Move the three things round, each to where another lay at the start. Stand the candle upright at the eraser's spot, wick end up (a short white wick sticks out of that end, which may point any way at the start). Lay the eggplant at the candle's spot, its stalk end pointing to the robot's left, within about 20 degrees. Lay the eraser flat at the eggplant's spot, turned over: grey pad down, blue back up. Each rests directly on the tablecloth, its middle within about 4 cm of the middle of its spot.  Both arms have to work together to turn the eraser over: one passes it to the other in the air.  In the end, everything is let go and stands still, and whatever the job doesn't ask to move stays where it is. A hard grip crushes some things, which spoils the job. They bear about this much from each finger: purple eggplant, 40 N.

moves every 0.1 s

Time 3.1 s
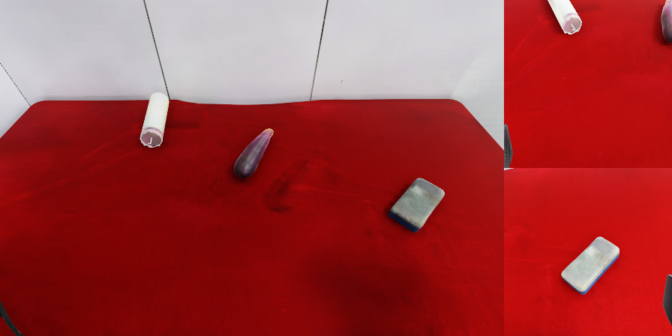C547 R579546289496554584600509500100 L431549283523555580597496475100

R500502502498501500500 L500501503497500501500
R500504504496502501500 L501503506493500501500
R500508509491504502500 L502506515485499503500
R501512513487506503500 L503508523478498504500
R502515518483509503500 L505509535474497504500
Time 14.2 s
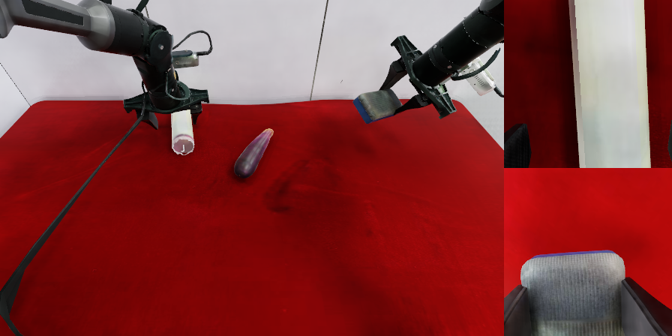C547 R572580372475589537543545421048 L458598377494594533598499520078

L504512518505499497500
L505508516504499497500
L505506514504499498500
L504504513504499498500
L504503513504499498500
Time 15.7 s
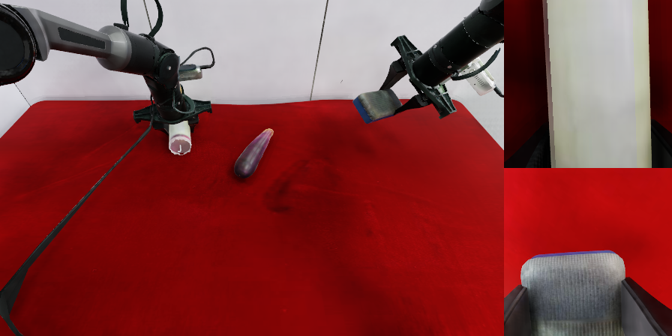C547 R572580372475589537543545421048 L458607382494594535598498521048

L503495506503499498490
L503496505503500498490
L503496505
L503496504
L501497501
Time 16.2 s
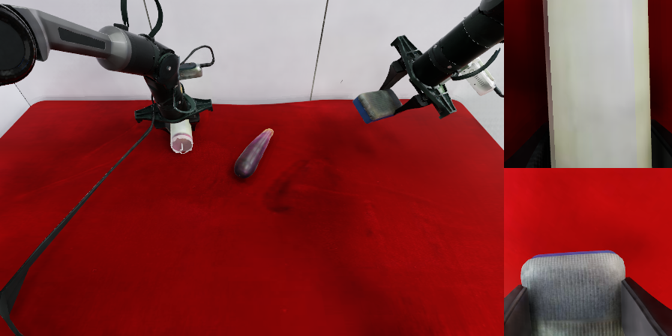C547 R572580372475589537543545421048 L459607383496593537598496521048

L500498500
L500498500
L500498500
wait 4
R497498503500500503490 L500494500
R494496506500500506490 L500489500
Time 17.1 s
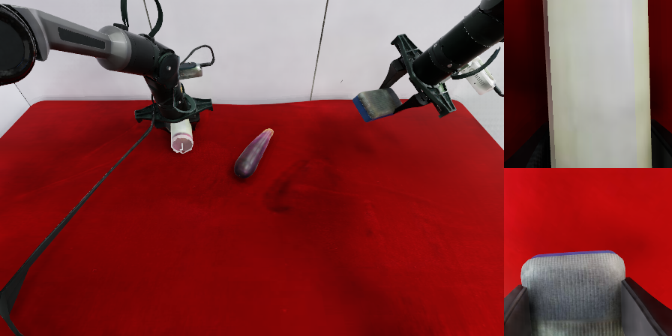C547 R572578373474589538542546422048 L459607383496593537598496521048

R486491515501500514490 L502478499500499500490
R479491521501500521490 L503469498499499499490
R475491524502499525490 L512456494499497495490
R473490524503498527490 L521447491499496492490
R478493518503497521490 L538446484498494486490
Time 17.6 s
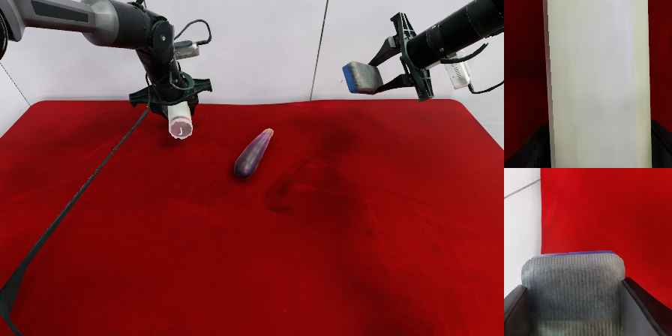C547 R564572384452576544526561425048 L461593382499593536596492525048

R484496512502497516490 L550449478496493481490
R490501505500498509490 L560458473494491477490
R495503500498498505490 L565466470492490474490
R497505498498498502490 L568473468490489473490
R498506497498498502490 L570478467488488473490
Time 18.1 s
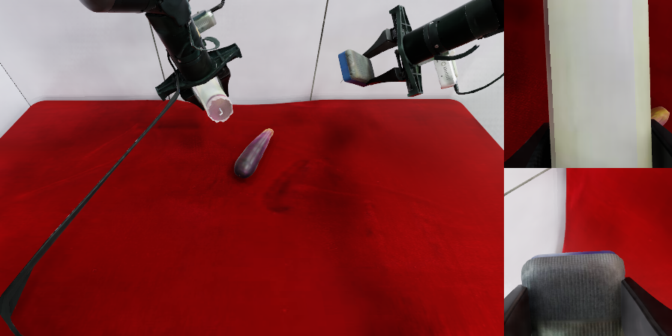C547 R561570387444570545520564426048 L485579372523592530585466540048

R498506497 L571481467487488473490
R499506497 L571482467486488473490
R499505498 L572483468484488473490
R499503499 L573483470484487473490
L573486470482487474490
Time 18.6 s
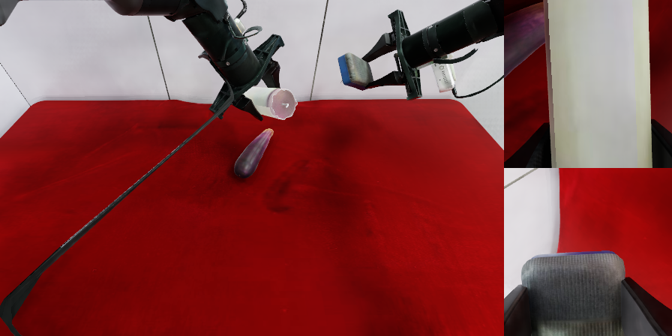C547 R561572386443570543520563425048 L512574358550585519561451562048

L574490470481487475490
L573493469479488476490
L573493469478488477490
L573493469476488478490
L573494469475489478490
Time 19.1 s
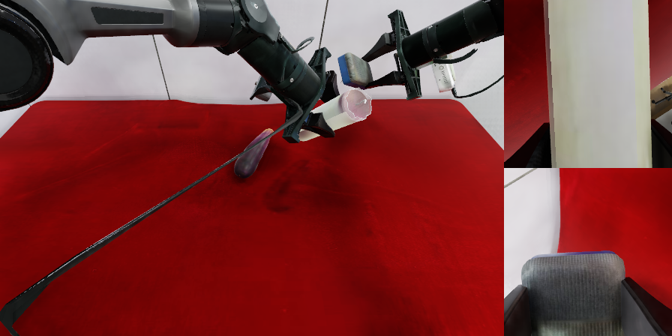C547 R561572386443569543520563425048 L541574346570571507534458585048

L572496468475489478490
L571497468474489479490
L568501470474490480490
L566502471475491480490
L557507474478493482490
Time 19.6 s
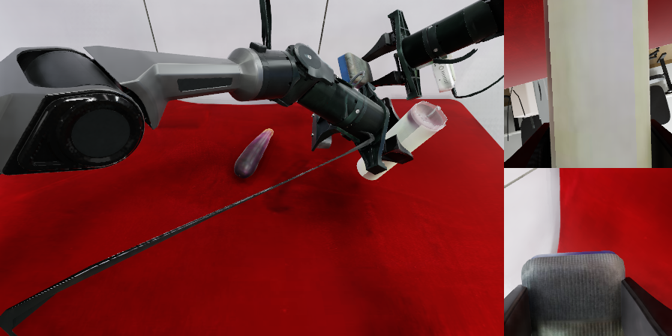C547 R561572386443569543520563425048 L568578334586552499512483598048

L550511477480494484490
L539515482484495487490
L530516486488497490490
L520514491493498492490
L514511494496499494490
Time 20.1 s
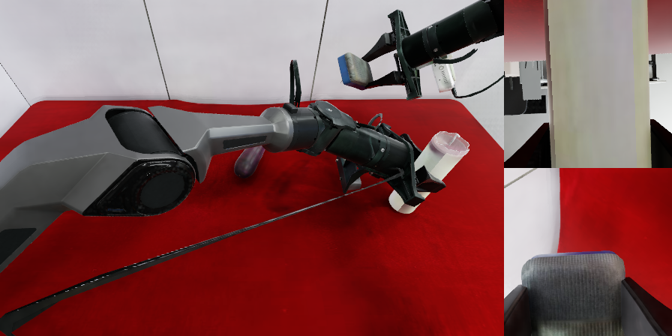C547 R561572386443569543520563425048 L580588329591541497503499600048

L510505496498500495490
L507503496499501496490
L505503494
L504503494
L504503494
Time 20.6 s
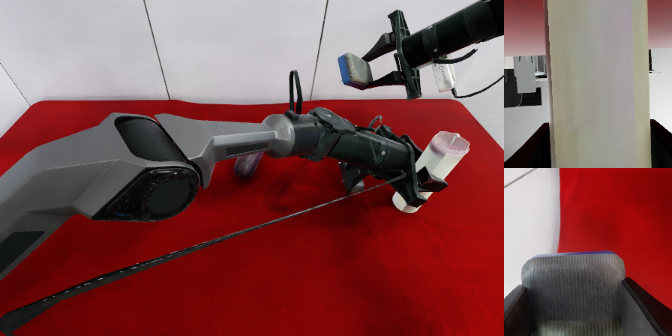C547 R561572386443569543520563425048 L581589330593538499502499600048

L503503494
L503503494
L503503494
L503502494
L502503494
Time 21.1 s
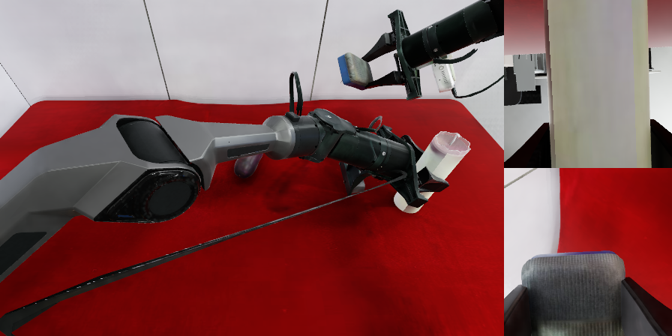C547 R561572386443569543520563425048 L582589330593537499502499600048

L501502495
L501502496
L501502496
L500502496
L500502497
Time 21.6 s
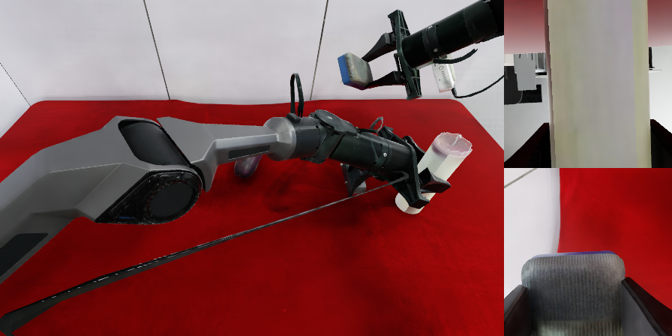C547 R561572386443569543520563425048 L582589329593536499502499600048

L500502498
L500502498
L500502498500501501537
L499501499500500501537
L499501499500500501530
L499501503500499500510
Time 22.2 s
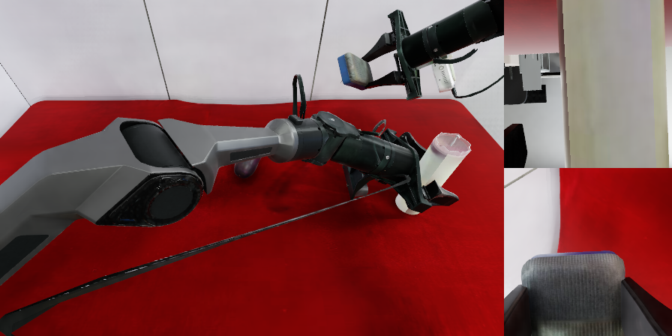C547 R561572386443569543520563425048 L583589327593537497504499600083

L498500505
L498500505
L498501505
L494498505
L490496504
L476488505503501501500
L465478506506503501500
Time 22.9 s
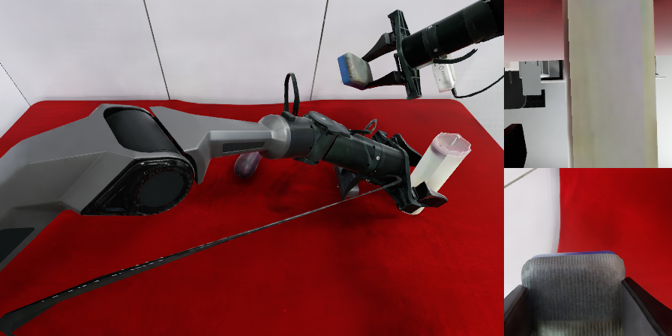C547 R561572386443569543520563425048 L577589327592539496504500600083

L449472510515508503500
L437470516523512505500
L434476520530517507500
L436483521535521509500
L441492519536523511500
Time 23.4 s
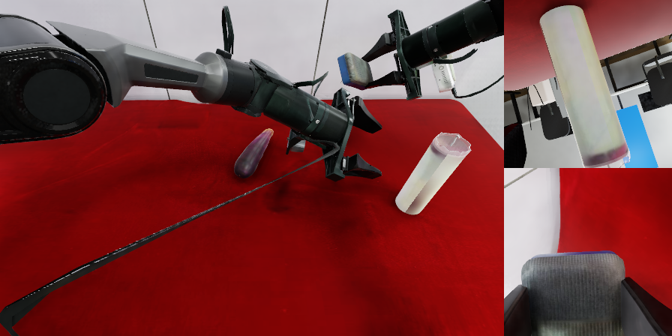C547 R561572386443569543520563425048 L552579336587549494524469592083

L446497516536524512500
L450501515535525513500
L452502516535526514500
L453503517534527516500
L455503519534527516500
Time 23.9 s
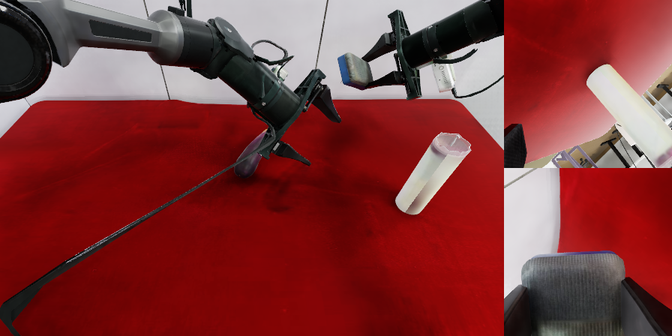C547 R561572386443569543520563425048 L531581342572569492561443555083

L456501521533528517500
L457500521532528518500
L457500522530528520500
L456501522529529521500
L457501523526529522500
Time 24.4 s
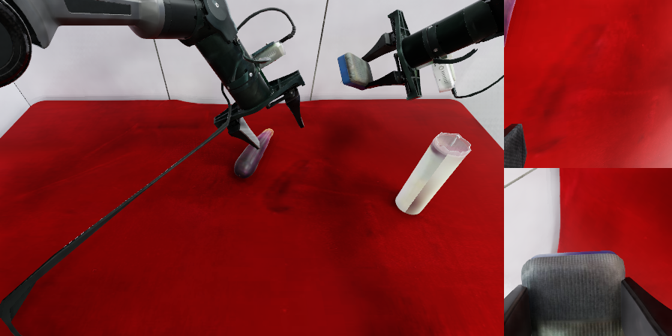C547 R561572386443569543520563425048 L513583350549587497587451502083

L457501523525528522500
L463500521521525520500
L468501518517521519500
L478498515512515513500
L485497511508511509500
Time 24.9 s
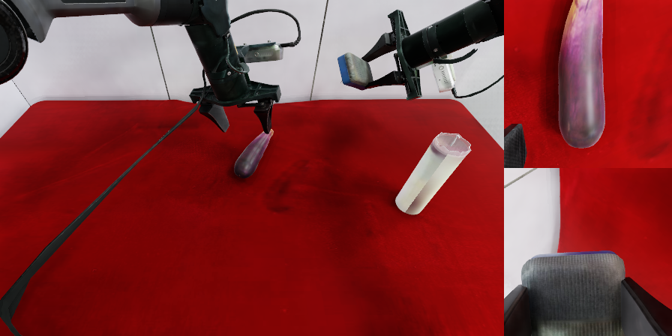C547 R561572386443569543520563425048 L499584355525597506592478466083

L493497507505506505500
L498497505503503502500
L500498504503502501500
L501498504
L501498504
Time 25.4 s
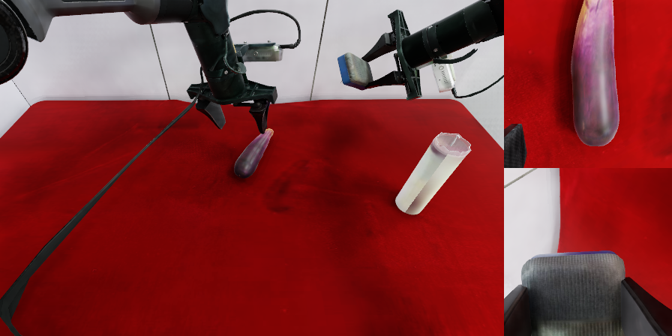C547 R561572386443569543520563425048 L497584356523597507591481463083

L502498503
L502498503
L502498503
L502498502
L502499501
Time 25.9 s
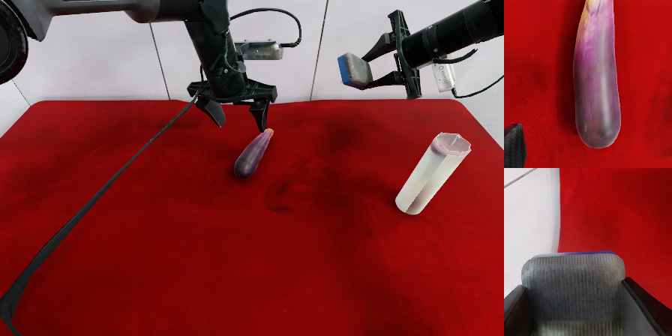C547 R561572386443569543520563425048 L498583357522597508591482462084

hold
hold
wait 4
L501506500499500500495
L503512501498500501495
L506526501497501502490
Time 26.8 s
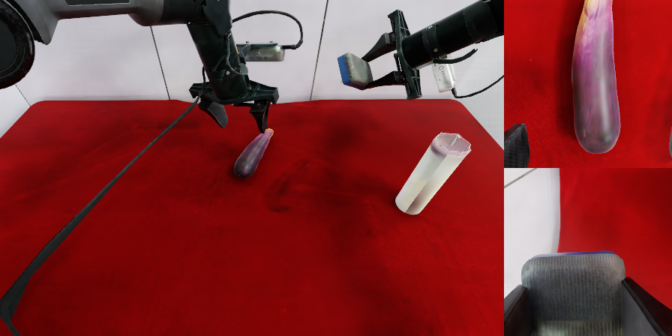C547 R561572386443569543520563425048 L498585357522597508591482461078

L509538501496501502490
L509543500497501502490
L509542500498501501493
L509534501
L507528500
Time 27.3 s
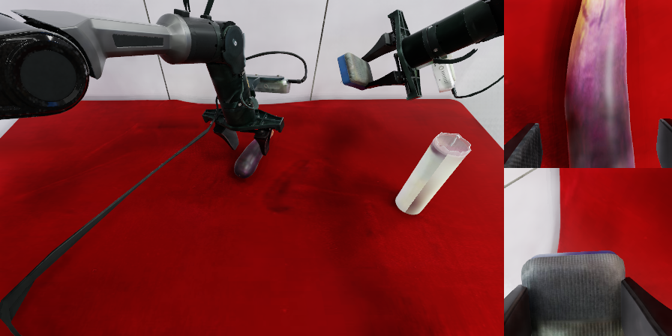C547 R561572386443569543520563425048 L502601358520598505590483461065

L505520499
L503513499
L502507499499500500495
L501504498499499500495
L501503498499499500490
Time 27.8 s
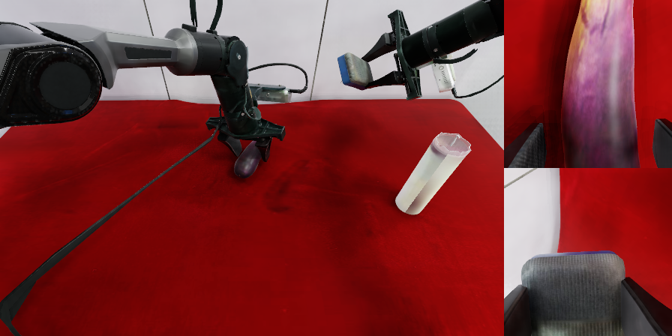C547 R561572386443569543520563425048 L502605358520598505590484460058

L501501498499499499490
L501501498499500499490
L500502498499500500490
L500502497499500500490
L500501498499500500490
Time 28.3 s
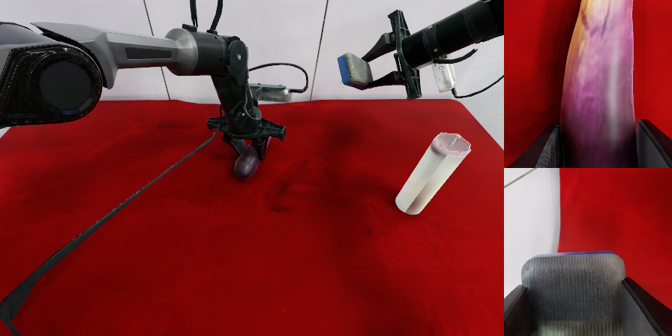C547 R561572386443569543520563425048 L503605358520598505590483460040

L500501498499500500490
L500501498499500500490
L499501498499500500490
L499501498499500500490
L499501499499500500495
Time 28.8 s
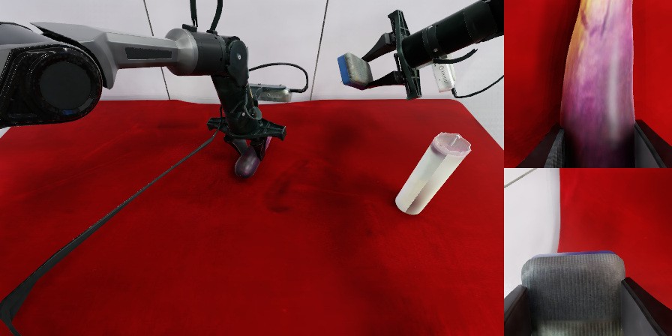C547 R561572386443569543520563425048 L503605358521598505590483461035

L499501499500500500495
L498495499500499500495
L497488499500499501505
L489474504499491501500
L482459508499483501500
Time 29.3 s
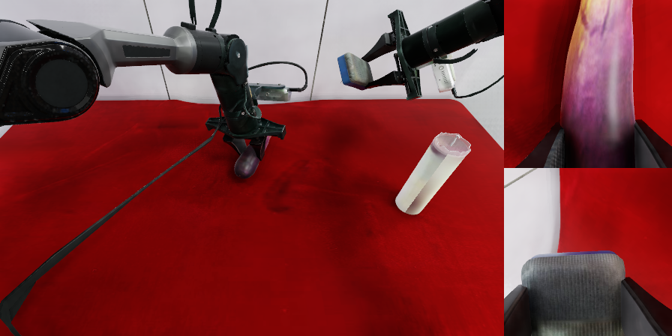C547 R561572386443569543520563425048 L502603357520598504592483465035

L470456518499471501500
L461459526501463501500
L455470530501458502500
L453478530501457502500
L453485528500456502500
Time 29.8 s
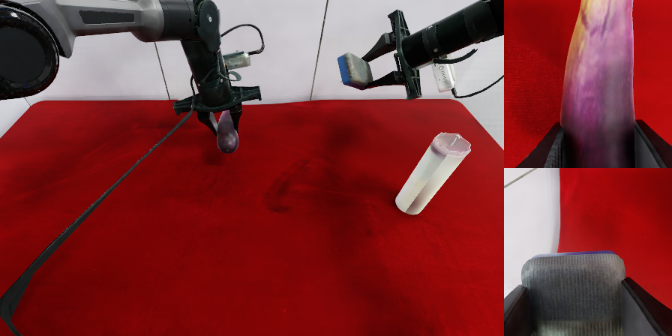C547 R561572386443569543520563425048 L487593365513599510598486515035

L454487527501456501500
L454488527502456501500
L454489528503457500500
L454490528504457500500
L454492528505456500500
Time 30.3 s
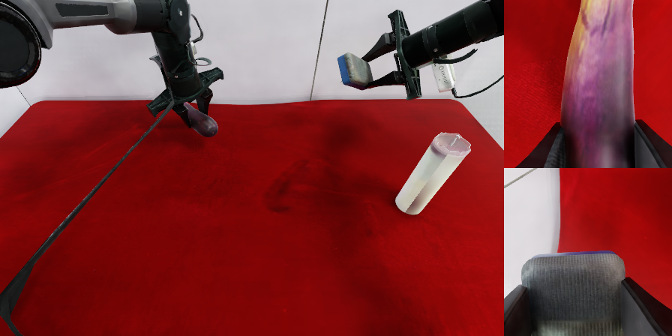C547 R561572386443569543520563425048 L469593374503599515572487568035

L454496528505457500500
L455500528505457500500
L457505526505460500500
L460507524506463500500
L465511521506468500500
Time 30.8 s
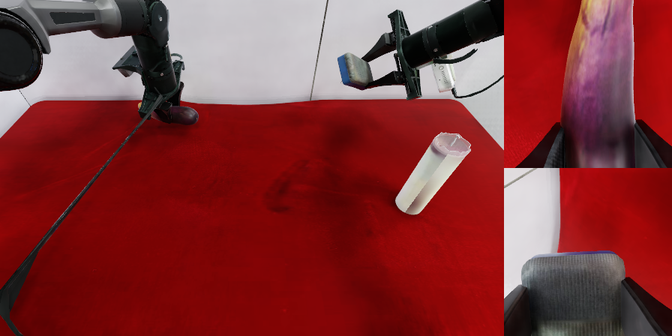C547 R561572386443569543520563425048 L453597382493598518525484596035

L470515520506473500500
L478517518506481500500
L485517515505487500500
L491511512505493500500
L494506509504496501500
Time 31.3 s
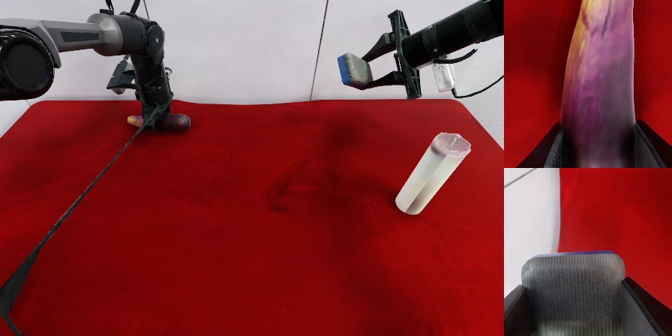C547 R561572386443569543520563425048 L447605385489598519503482598035

L495500508504498501500
L496500507503499501500
L496500505
L495500505
L495500505
L495500505
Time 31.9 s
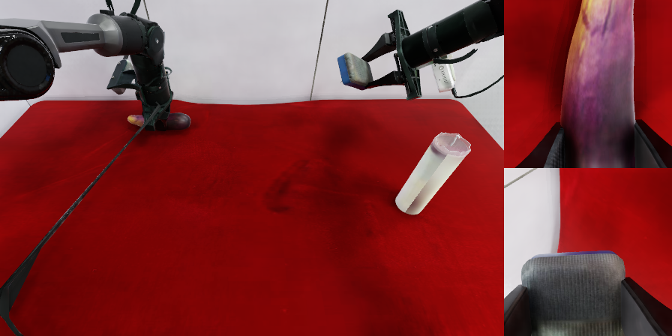C547 R561572386443569543520563425048 L446605386489597520503480598035

L496500504
L497500503
L498500502
hold
hold
hold
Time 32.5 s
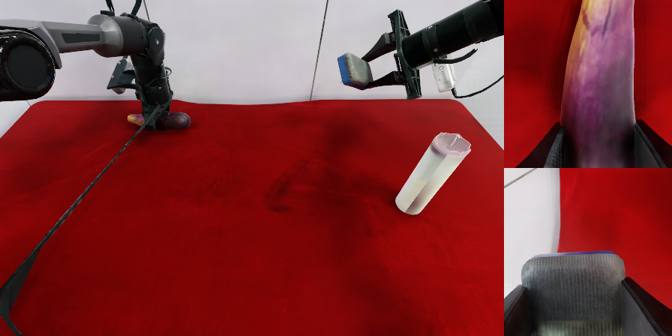C547 R561572386443569543520563425048 L446605387488597521503479598035

L500500500500500500535
L500500500500500500535
L500499500500500500522
L501497500
L502497500
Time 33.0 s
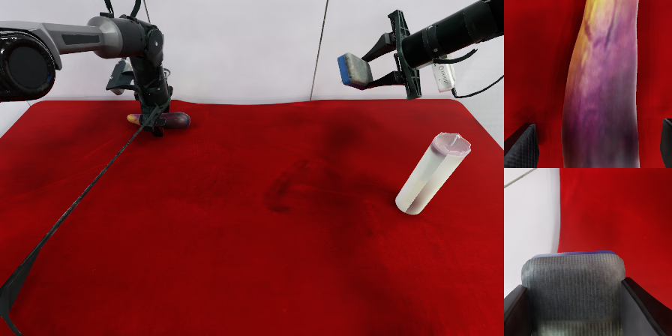C547 R561572386443569543520563425048 L445606387488597521502479598069

L502497500
L502498500
R496499498499500501490 L502491499
R493499496499500502490 L502485498
R482498490498500506490 L505468494500502497500
R473497484496499510490 L509453491500504494500
R462493479496498512490 L519441482499509486500
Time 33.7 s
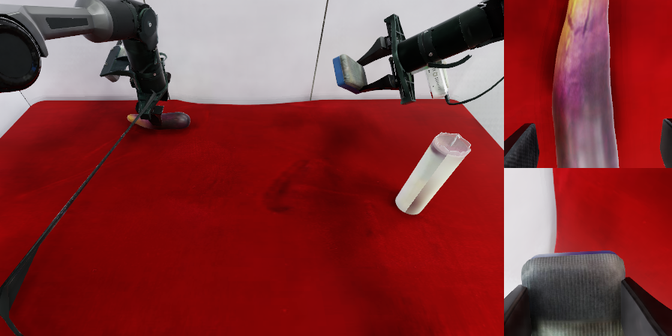C547 R556573383438567541516562423048 L447595387492597524503476597069

R456490477496497514490 L527438474498513480500
R453489475496497515490 L536444465497517473530
R452489474495496515490 L542451460497520468530
R452489474495496515490 L546458457498521464516
R452489473495496515490 L549462457499521463500
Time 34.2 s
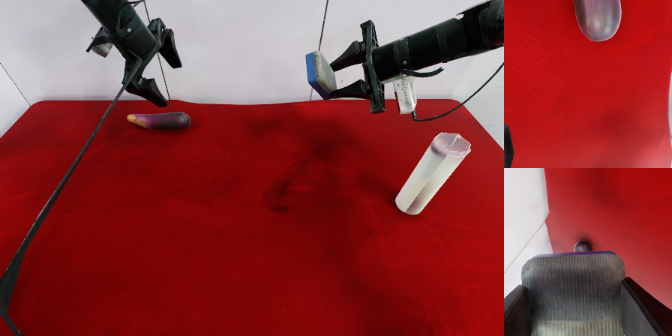C547 R538570374425556535506558419048 L462572375537591520515473595098

R453489473495496515490 L550464457501519462500
R453489473495496515490 L552464458503517460500
R454489473495496514490 L553463459505513460500
R455488474494496514490 L552462461507509459500
R461489477495496512490 L545465467507505465500
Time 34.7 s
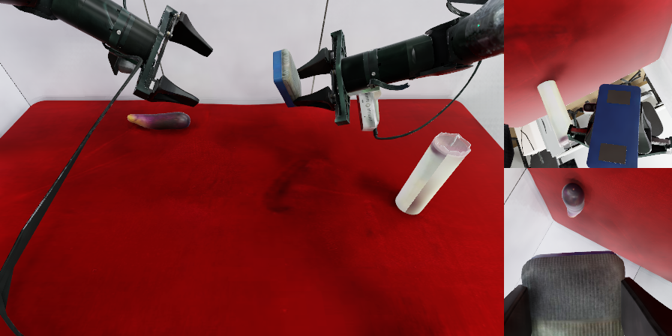C547 R520568364415544527499551414048 L483558358582557512514461591098

R466489479496497510490 L539469472507502470500
R476491484498498507490 L528477481506500479500
R483492487499498505490 L520483487505500486500
R491494492499498504490 L510490493503499492500
R495495494 L505495497502499496500
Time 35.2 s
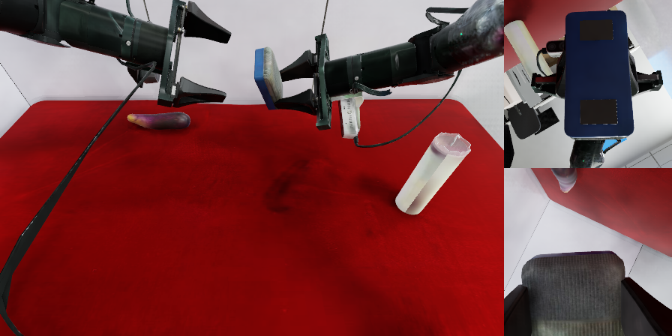C547 R513566360411539525497548412048 L492551352592535515504453588098

R496495494 L502497498
R497496495 L502498498
R497496495 L502498498
R497497495 L502499498
R498497497 L501499498
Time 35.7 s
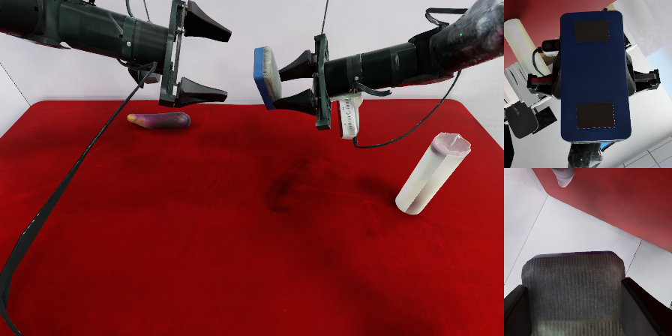C547 R512566359410538524497548412048 L493551352593534516503452588098

R499498498
hold
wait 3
L504500500
L508501499
L517502500
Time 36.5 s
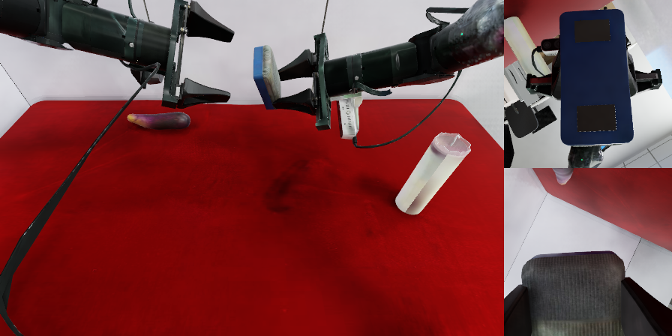C547 R512565359410537523497548412048 L495550351593534516503451587098

L524504500499499501500
L526506502
L525507505
L520507507
L517506507
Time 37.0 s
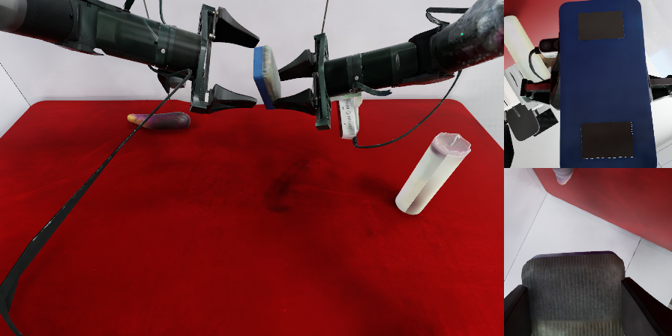C547 R512565359410537523497548412048 L504553350592535516504452587098

L514505507
L512504506
L509503506
L506502505
L504501505499499499460
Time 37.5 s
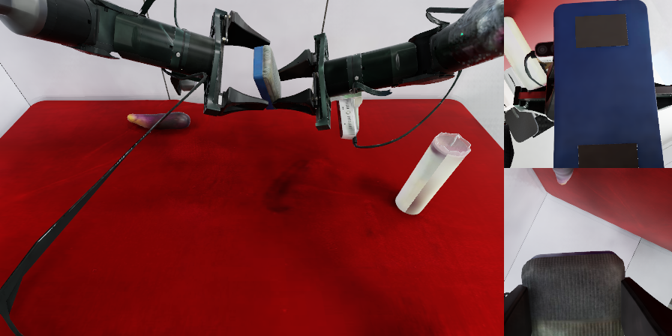C547 R512565359410537523497548412048 L508554351592535516503452588091

L502501504499500499460
L501500504500500499460
L501500503500500500460
L501501502500500500460
L501501502500500500460
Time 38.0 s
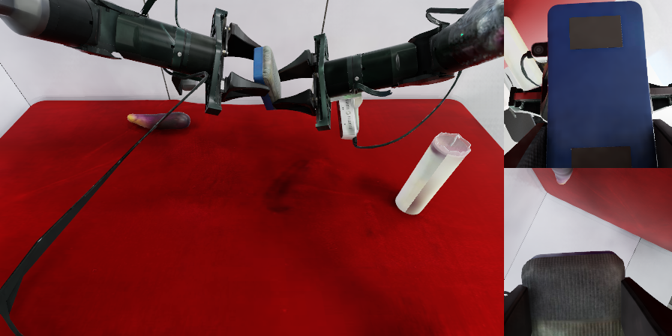C547 R512566359410537523497548412048 L508554352592535516503452588055

L501501502500500500460
hold
hold
hold
hold
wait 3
